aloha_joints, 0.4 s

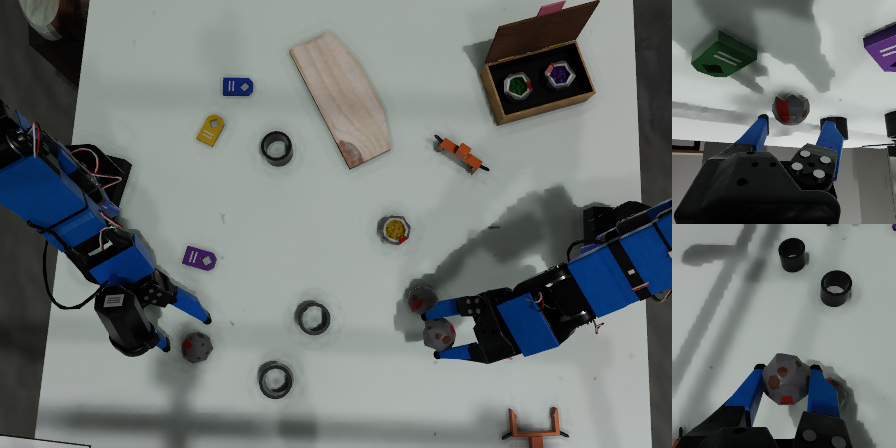R joints -30 -19 53 16 -100, -123 -118 101, -37 54 -76, 90 40 -15, 35. L joints 46 -19 83 -24 94, -157 188 37, -62 -46 -64, 61 -79 -1, 49. Camera -118 1 722, 16 2 -99, 12 -99 0
[0.798, -0.337, 1.447, -0.415, 1.633, 0.43, -0.521, -0.334, 0.926, 0.278, -1.749, 0.30]

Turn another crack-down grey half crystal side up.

[0.798, -0.337, 1.445, -0.415, 1.634, 0.44, -0.606, -0.022, 0.631, 0.544, -1.929, 0.00]
